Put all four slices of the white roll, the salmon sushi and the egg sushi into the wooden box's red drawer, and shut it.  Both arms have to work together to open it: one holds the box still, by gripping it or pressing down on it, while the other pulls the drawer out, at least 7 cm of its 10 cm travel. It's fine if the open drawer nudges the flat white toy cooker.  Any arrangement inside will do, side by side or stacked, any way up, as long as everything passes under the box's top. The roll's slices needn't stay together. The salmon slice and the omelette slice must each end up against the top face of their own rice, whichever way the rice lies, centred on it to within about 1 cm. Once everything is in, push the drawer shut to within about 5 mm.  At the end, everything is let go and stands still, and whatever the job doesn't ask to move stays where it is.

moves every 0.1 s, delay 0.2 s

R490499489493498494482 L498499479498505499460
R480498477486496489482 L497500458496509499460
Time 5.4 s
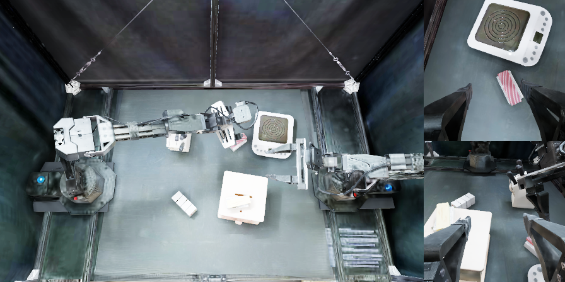C569 R541709312403522506504491600062 L526729353561574529528515405062

R469495462478496483490 L497494434494515497460
R465494453475497479500 L497486418493518495470
R465497449476502476500 L496486413493519494483
R467498447479505474500 L495488414492518494500
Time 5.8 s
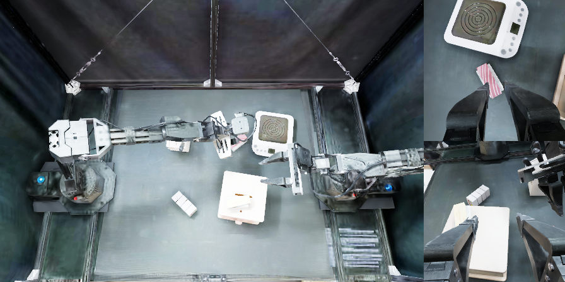C569 R535710304408538497501511599045 L524732339563576518517509402010

R471500448484510474500 L495489428493515494500
R474502449485514474500 L496490441494512495500
R478507451489520476500 L497491466497507496500
R482509454492524477500 L499493485499503497500
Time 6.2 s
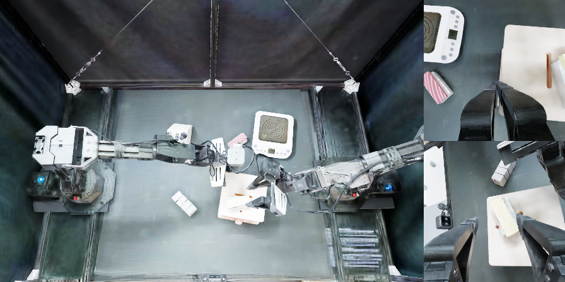C569 R525713286425566490520536591045 L523730312568573498497501400000

R486511458496529482500 L500493495
R489513462499532485500 L501493498
R492515468503534490500 L501492497
R494516473506535493500 L500492497
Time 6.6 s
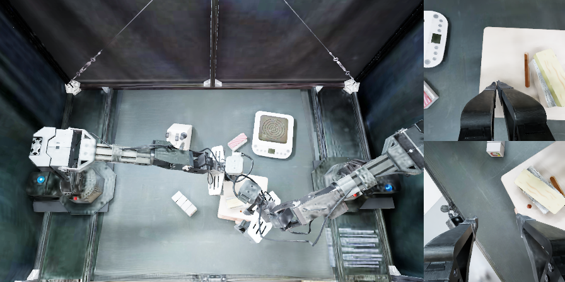C569 R521720270447585504560534573045 L523730306569572495493499400000

R496516480509536499500 L500495497
R498518484511536502500 L501496498
R500518491512535506500
R500518496513535509500
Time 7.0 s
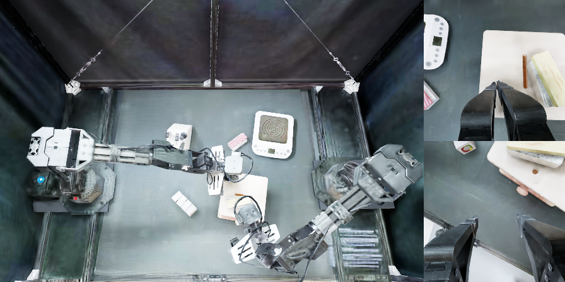C569 R520730261464588530589523538045 L523728306570571494493499400000

R501519502515533512500
R501518505516531514500
R501514508514524514500
R500509509512519513500
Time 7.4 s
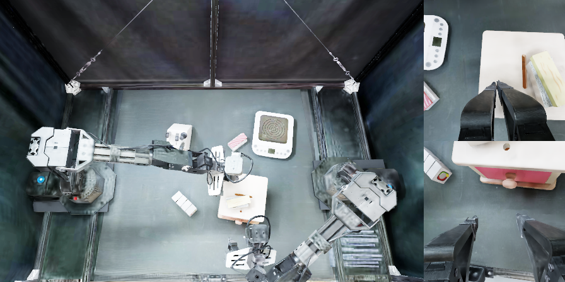C569 R521741260476578557596529500045 L523728306570571494493499400000

R498500505507510509500
R497492501503503505500
R497488499501500503500
R497487499
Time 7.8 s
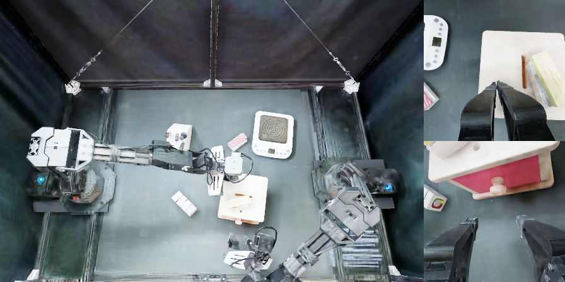C569 R522747263482568571590540484045 L523728306570571494493499400000

R497487498
R497488498
R498490498
R499492499
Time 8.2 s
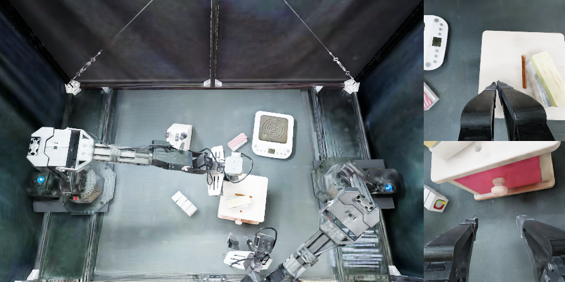C569 R522747263482567572590541484045 L523728306570571494493499400000

R499493499
R499494500
R499496500
R500497499
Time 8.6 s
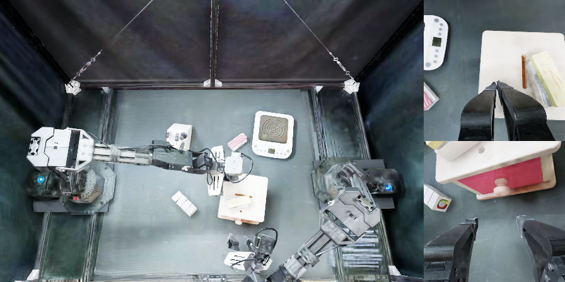C569 R522745263481567572589542484045 L523728306570571494493499400000

hold
hold
hold
hold
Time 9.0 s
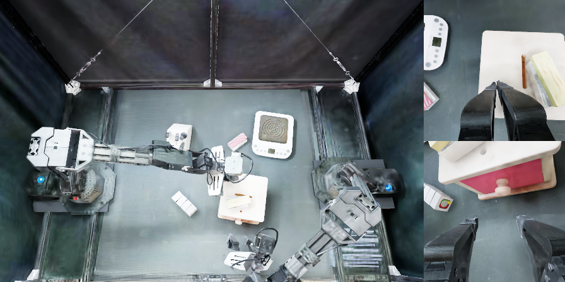C569 R521744263480567571589543484045 L523728306570571494493499400000

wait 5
R502509511 L500513499
R505516521500499500500 L501527497
R506519526 L499534497
R505518527 L497534498
R504516528 L496524498
R504515526 L496518498
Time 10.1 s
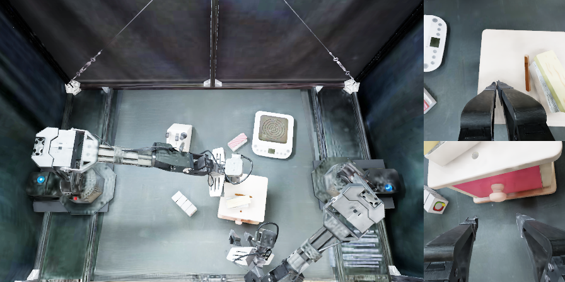C569 R523749267479568570589543486045 L524732306572569495493500400000

R503511519 L496513498
R502507513 L495513498
R501504509 L495512498500501503500
R501503508 L495511498
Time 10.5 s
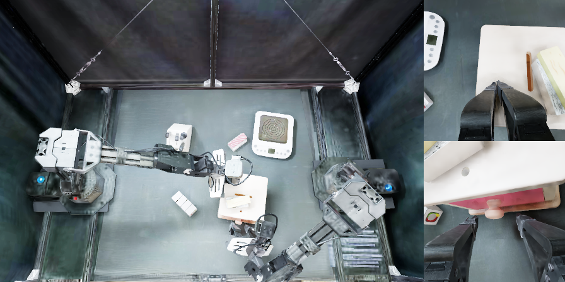C569 R524752272479568570589543486045 L524735306572569495493500400000

R501503508 L496509499
R501502506 L496508500
R501502504 L496508500
R500501502 L496508500
